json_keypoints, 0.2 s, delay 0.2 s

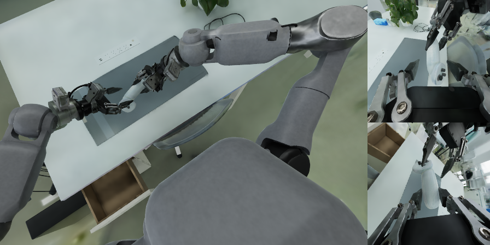R 494 -29 262, 34 66 -68, 69 32 65, 42. L 486 25 274, 9 -84 -54, -99 -14 5, 72. Camera 96 19 915, 26 -17 -95, -56 -83 0
{"right": {"points": [453.3, -107.5, 343.5, 472.4, -38.7, 242.2, 514.8, -18.9, 282.4]}, "left": {"points": [475.0, 125.9, 338.4, 440.9, 18.6, 276.4, 531.7, 31.8, 271.7]}}

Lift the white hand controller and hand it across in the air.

{"right": {"points": [453.3, -107.3, 343.5, 486.7, -31.9, 255.8, 500.4, -25.5, 268.8]}, "left": {"points": [476.3, 108.1, 327.2, 443.9, 1.4, 265.3, 529.2, 13.2, 260.4]}}
